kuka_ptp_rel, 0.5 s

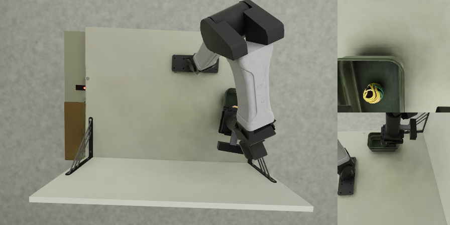R joints 27 87 58 -59 -6 33, 181 136 76, 0 11 -99, -10 -99 -11, 32. Camera 154 -112 717, 8 1 -100, -4 100 1

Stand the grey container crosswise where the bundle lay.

PTP_REL {A1 -3.41, A2 -1.71, A3 -1.66, A4 0.24, A5 -1.81, A6 -3.76}
GRIP(31.7)
